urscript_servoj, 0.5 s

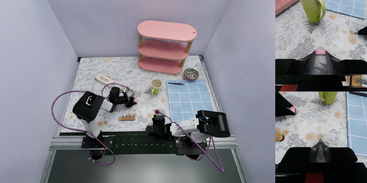R joints 83 84 24 -5 61 61, 160 -90 19, 90 10 -43, 12 -99 1, 6. L joints -23 103 29 44 43 20, 298 60 18, 32 -88 -36, -94 -35 1, 36. Camera -177 29 949, 51 1 -86, 0 -100 -1
servoj([1.4569, 1.4724, 0.4259, -0.0805, 1.0630, 1.0658]) # right
rq_move(237) # right
servoj([-0.4081, 1.7907, 0.5124, 0.7660, 0.7443, 0.3512]) # left
rq_move(154) # left

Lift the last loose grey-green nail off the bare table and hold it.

servoj([1.4541, 1.3878, 0.4545, -0.0822, 1.1895, 0.9779]) # right
rq_move(250) # right
servoj([-0.4117, 1.7224, 0.5311, 0.6786, 0.7411, 0.3488]) # left
rq_move(175) # left
